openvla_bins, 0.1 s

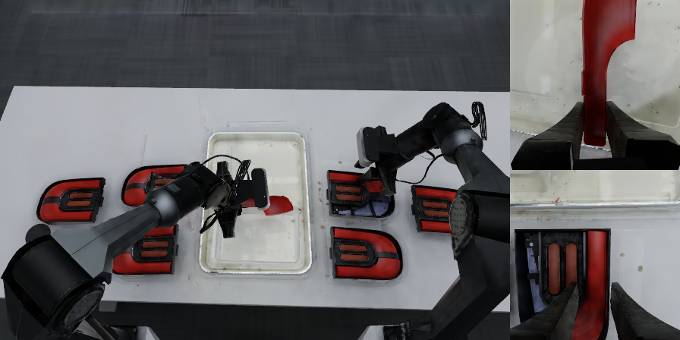R 248 4 846, -45 39 80, 2 -90 44, 31. L -46 75 815, 18 23 96, 10 96 -25, 21. Camera 856, -2 -43 -90

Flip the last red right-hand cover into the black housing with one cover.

128 128 128 128 128 128 81 128 128 128 127 128 129 0
